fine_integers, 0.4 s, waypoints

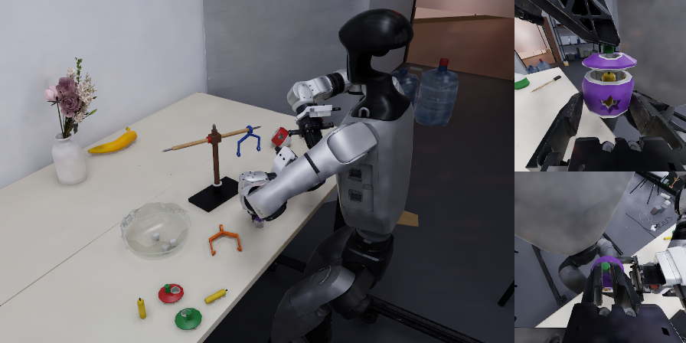R 128 -18 168, -61 52 -60, 58 81 11, 11. L 135 -9 105, -58 -81 -10, -81 59 -4, 60. Camera -264 889 718, 46 -72 -52, -84 -54 0
12787,-1827,16803,-6371,-21602,-4585,1068,13489,-871,10510,7538,-15490,7358,5990

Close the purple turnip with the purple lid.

12873,-1834,16340,-6337,-21625,-4552,0,13468,-871,10506,7537,-15481,7354,4522
